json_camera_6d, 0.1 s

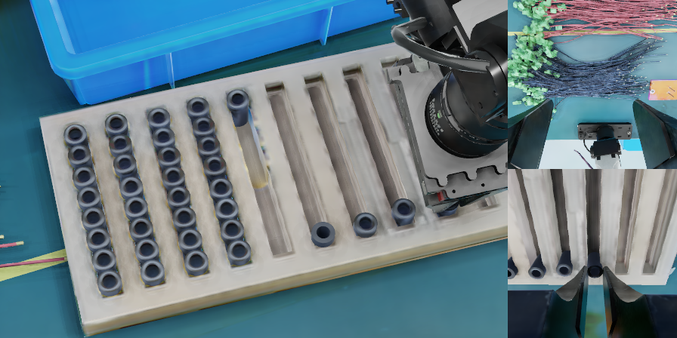R 140 15 884, -9 18 98, 97 -21 12, 16. L -418 59 541, -16 1 99, 95 -27 15, 87. Camera 821, 1 -49 -87
{"right": {"position": [0.140, 0.015, 0.884], "rotation": [-0.224, -0.962, 0.154, 0.971, -0.207, 0.122], "gripper": 0.016}, "left": {"position": [-0.418, 0.059, 0.541], "rotation": [-0.264, -0.964, -0.035, 0.952, -0.266, 0.153], "gripper": 0.087}}

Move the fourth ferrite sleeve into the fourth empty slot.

{"right": {"position": [0.140, 0.015, 0.885], "rotation": [-0.224, -0.962, 0.155, 0.971, -0.207, 0.122], "gripper": 0.003}, "left": {"position": [-0.418, 0.059, 0.541], "rotation": [-0.263, -0.964, -0.035, 0.952, -0.265, 0.153], "gripper": 0.087}}
